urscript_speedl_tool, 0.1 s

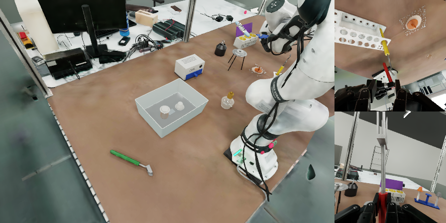R 888 540 981, -37 -7 92, 91 -24 35, 16. L 692 481 916, 65 69 32, -19 -25 95, 38. Camera 788, 5 76 65, 100 -7 0

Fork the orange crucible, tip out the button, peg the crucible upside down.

speedl(in_tool([0.065, -0.135, -0.031, 0.17, 0.13, 0.26]), a=5) # right
rq_move(255) # right
speedl(in_tool([0.000, 0.000, 0.000, 0.00, 0.00, 0.00]), a=5) # left
rq_move(147) # left
